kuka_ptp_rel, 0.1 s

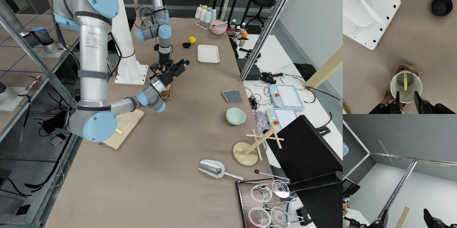R joints 30 -93 100 49 55 334, 452 -387 435, 73 55 41, 32 -80 50, 75. L joints -19 -161 -80 -72 -106 -196, 308 -160 176, -5 0 -100, 87 49 -5, 34. Camera 413 -1070 914, -3 57 -82, 100 6 1

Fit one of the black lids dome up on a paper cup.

R: GRIP(74.1)
L: GRIP(34.8)
